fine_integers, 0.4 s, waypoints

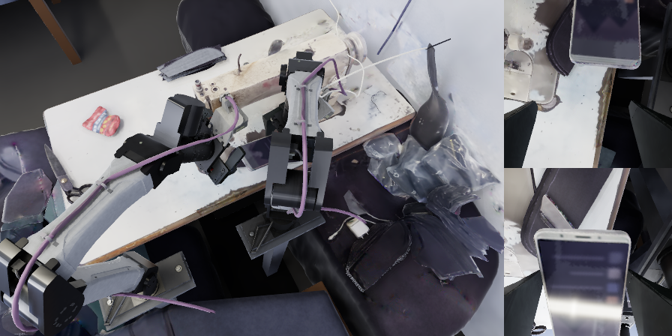R 162 -262 118, 3 1 -100, -99 -12 -3, 77. L 159 -104 186, 17 -71 -69, -98 -18 -5, 86. Camera -203 -9 857, 40 -19 -90, -44 -90 -1
16231,-26188,11812,-23360,20686,-228,7749,15889,-10431,18636,19223,-16323,8733,8647

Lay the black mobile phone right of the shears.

16291,-24192,12750,-23000,20484,-491,6162,14886,-11260,18996,18749,-16890,8634,8664
